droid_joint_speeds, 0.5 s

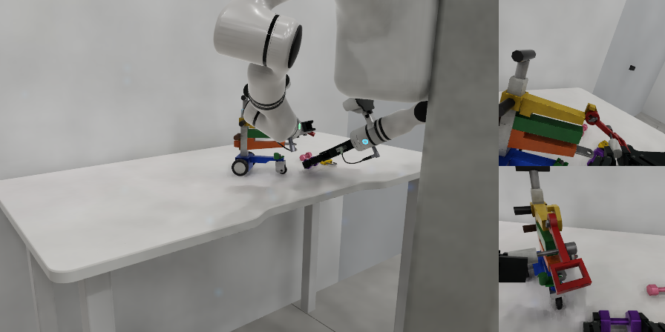R joints -37 127 -126 -74 -2 -15 -4, 304 -132 24, 84 19 -50, 22 -98 0, 50. L joints 4 -107 145 77 -162 -25 132, 267 -36 119, 50 -82 -26, -76 -56 33, 12. Camera -465 763 318, 73 -63 -26, -65 -76 0

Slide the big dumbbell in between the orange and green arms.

[0.01, -0.43, -0.33, -0.25, 0.26, -0.24, -0.07, 0.88, -0.13, 0.06, -0.01, -0.08, 0.02, -0.19, -0.70, 1.00]
